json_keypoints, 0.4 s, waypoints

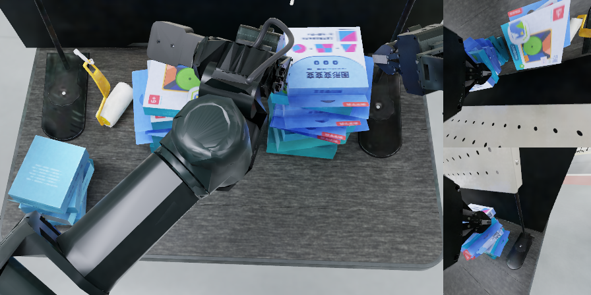R 630 -203 234, 57 30 -77, -73 -25 -64, 0. L 626 -33 234, 59 -26 -76, 73 -21 64, 0. Camera 163 29 907, 42 1 -91, 2 -100 0
{"right": {"points": [561.6, -238.8, 325.6, 637.1, -200.2, 240.1, 622.6, -205.3, 227.4]}, "left": {"points": [555.2, -2.0, 325.2, 633.7, -35.6, 240.2, 619.0, -31.3, 227.3]}}

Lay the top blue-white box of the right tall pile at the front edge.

{"right": {"points": [561.1, -229.6, 313.1, 636.9, -190.1, 228.2, 622.5, -195.4, 215.3]}, "left": {"points": [555.5, -11.9, 313.2, 633.9, -45.5, 228.2, 619.1, -41.4, 215.3]}}
